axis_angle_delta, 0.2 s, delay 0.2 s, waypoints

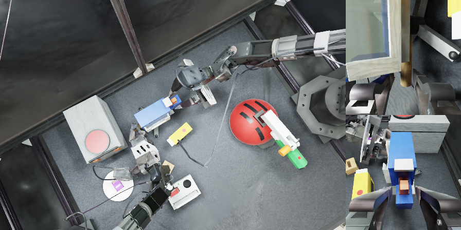R 263 -28 97, 3 84 -55, 100 -3 1, 37. L 260 116 42, 90 -5 -43, -44 0 -90, 26. Camera 131 52 753, 15 -8 -99, -51 -86 0

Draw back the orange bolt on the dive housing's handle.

right position: 0.0 -0.3 1.7; rotation: 0.76 0.31 0.57 1.3; gripper: 3.8
left position: -0.2 0.0 -0.3; rotation: 0.86 0.06 -0.51 0.7; gripper: 2.7
